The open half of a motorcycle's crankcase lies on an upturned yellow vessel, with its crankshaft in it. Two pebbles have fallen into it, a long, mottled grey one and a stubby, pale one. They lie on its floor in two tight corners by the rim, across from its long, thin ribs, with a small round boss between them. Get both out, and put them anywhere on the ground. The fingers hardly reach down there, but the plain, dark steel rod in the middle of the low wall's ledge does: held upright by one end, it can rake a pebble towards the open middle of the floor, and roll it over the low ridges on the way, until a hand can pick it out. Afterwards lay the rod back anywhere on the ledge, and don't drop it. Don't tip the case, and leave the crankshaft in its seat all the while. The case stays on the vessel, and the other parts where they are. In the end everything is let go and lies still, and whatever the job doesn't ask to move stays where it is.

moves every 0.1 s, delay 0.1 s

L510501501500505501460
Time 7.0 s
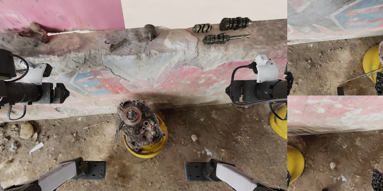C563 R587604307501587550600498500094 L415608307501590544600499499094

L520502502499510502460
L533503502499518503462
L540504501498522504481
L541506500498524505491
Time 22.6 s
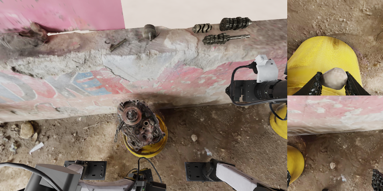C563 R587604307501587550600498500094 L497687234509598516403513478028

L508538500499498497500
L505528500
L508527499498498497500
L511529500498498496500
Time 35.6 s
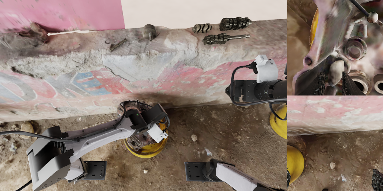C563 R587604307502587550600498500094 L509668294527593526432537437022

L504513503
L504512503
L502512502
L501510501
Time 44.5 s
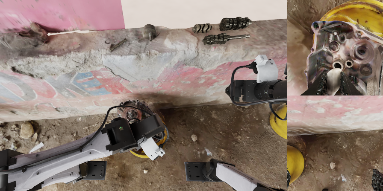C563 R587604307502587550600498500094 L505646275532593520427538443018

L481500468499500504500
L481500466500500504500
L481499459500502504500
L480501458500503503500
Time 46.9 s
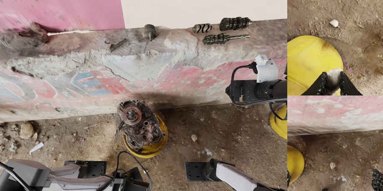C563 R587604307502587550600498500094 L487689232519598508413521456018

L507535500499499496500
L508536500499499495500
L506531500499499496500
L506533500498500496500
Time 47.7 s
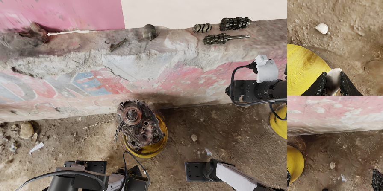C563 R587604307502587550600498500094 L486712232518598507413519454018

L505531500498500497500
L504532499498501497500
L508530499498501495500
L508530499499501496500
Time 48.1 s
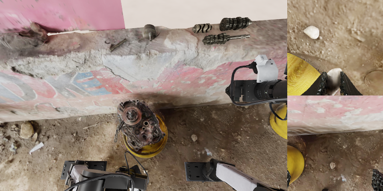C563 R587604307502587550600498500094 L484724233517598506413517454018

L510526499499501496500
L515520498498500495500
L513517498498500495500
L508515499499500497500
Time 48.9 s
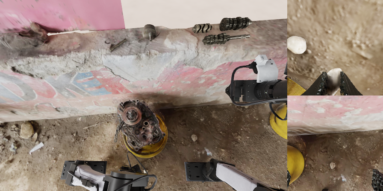C563 R587604307502587550600498500094 L486735232519598505413519454018

L502510500
L501511500
L501509500
L501506500
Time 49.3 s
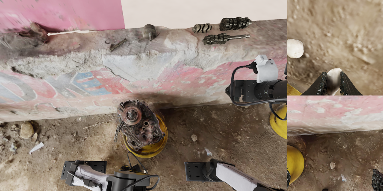C563 R587604307502587550600498500094 L486737232519598505413519454018

L502503500
L502502500
L501502500
L501502500
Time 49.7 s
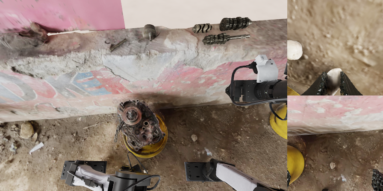C563 R587604307502587550600498500094 L486738232520598505413519454018

L501502500
L500502500
L500502500
L500502500
L500502500
L500502500
L500502500
L500502500
L500502500
L500503500
L499502500
L499502500
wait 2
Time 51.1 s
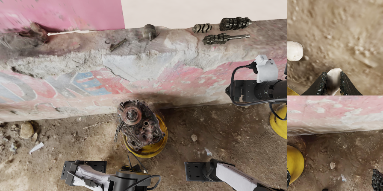C563 R587604307502587550600498500094 L486738232520598505413519454018

hold
hold
hold
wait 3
L500500500499500500516
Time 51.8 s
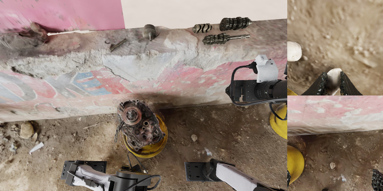C563 R587604307502587550600498500094 L486738232519598505413519454018

L500500500499500500516
L500499501499500500510
L500498501
L499490500
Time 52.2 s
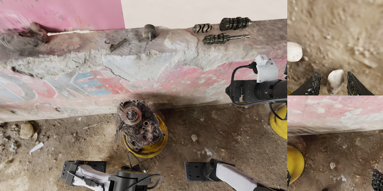C563 R587604307502587550600498500094 L486738232520598504413519454033

L499481500
L501464500
L501449500
L496442500
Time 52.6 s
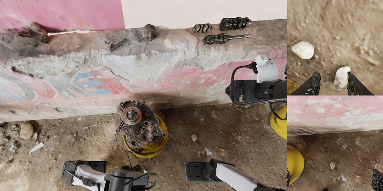C563 R587604307502587550600498500094 L490730232524597503414523454033

L489443501501500504500
L483453502501500507500
L478463503501500509500
L477480503501500509500
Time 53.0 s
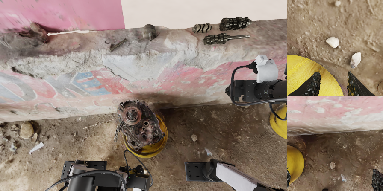C563 R587604307502587550600498500094 L493713232527596503415526454033

L477491502501500509500
L480498502501499507500
L485498502501499505500
L489497501501499503500
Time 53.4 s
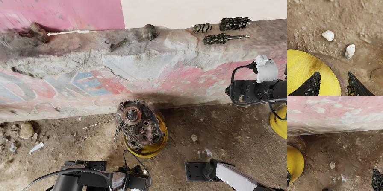C563 R587604307502587550600498500094 L489711232522597503414521455033

L490496501
L490496501
L491496501
L491496501
L491496501
L491496501
L492496501
L492496502
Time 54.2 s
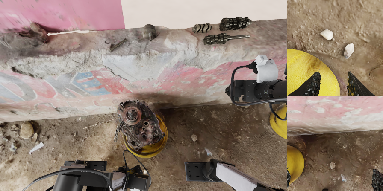C563 R587604307502587550600498500094 L489711232521598503413521455033

L493496502
L494497501
L495497501
L496497501
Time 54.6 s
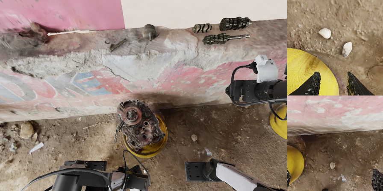C563 R587604307502587550600498500094 L488711232521598503413520455033

L496496501
L496496501
L496496501
L496496501
L496496501
L497497501
L497499501
L497501501
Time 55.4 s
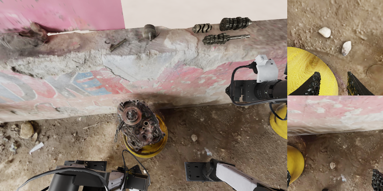C563 R587604307502587550600498500094 L487710232521598504414520454033

L498501501
hold
hold
hold
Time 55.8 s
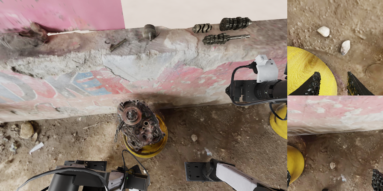C563 R587604307502587550600498500094 L487710232520598504414519454033

hold
hold
hold
hold
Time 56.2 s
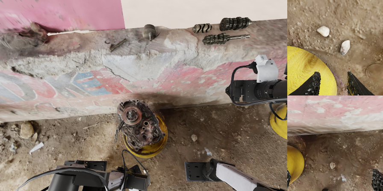C563 R587604307502587550600498500094 L487710232520598504414519454033

hold
hold
hold
hold
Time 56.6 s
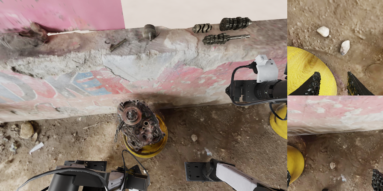C563 R587604307502587550600498500094 L487710232520598504414519454033

hold
hold
hold
hold
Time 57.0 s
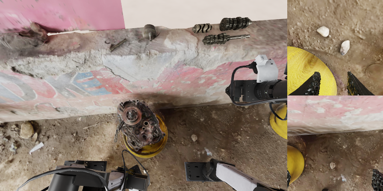C563 R587604307502587550600498500094 L487710232520598504414519454033

done
